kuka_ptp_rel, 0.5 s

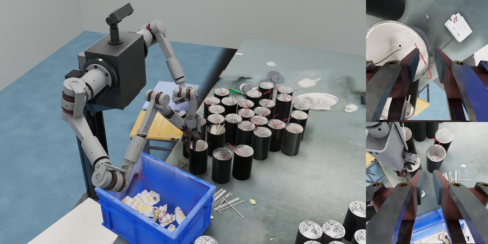R joints 165 -53 -128 -117 87 99 16, 414 -161 339, 32 50 -81, 84 -55 -1, 16. L joints -125 -110 157 -88 -29 118 -39, 390 -40 151, -1 0 -100, -67 -74 1, 25. Camera 863 -1477 1347, -28 78 -56, 94 34 0

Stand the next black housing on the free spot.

R: GRIP(17.6)
L: PTP_REL {A1 -1.93, A2 -1.46, A3 -1.64, A4 -1.07, A5 -1.43, A6 3.15, A7 -0.78}
L: GRIP(26.1)
